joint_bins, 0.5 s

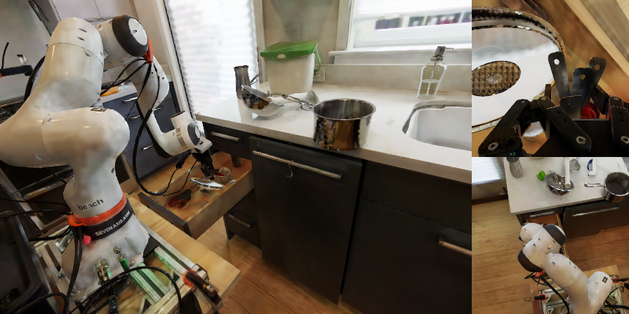R joints 42 48 -18 -125 -16 178 95, 505 192 -266, 20 -15 -97, 75 66 5, 54. Camera -87 -569 366, 62 61 -50, 64 -76 -13

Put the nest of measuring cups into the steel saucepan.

131 128 126 128 128 126 129 21
